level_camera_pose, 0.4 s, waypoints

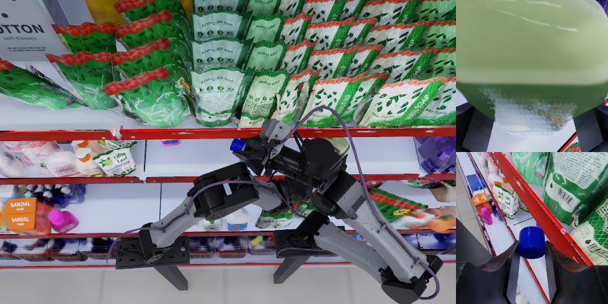R 30 824 391, -88 7 47, 47 -6 88, 29. L 305 1053 497, 63 -8 77, 77 0 -63, 83. Camera 1178, 0 91 42, 100 0 0
R507706348412507547547494588029 L576763374563492577577500437083

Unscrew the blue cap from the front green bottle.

R509696343410477537540486590000 L592757378577493563563502423042
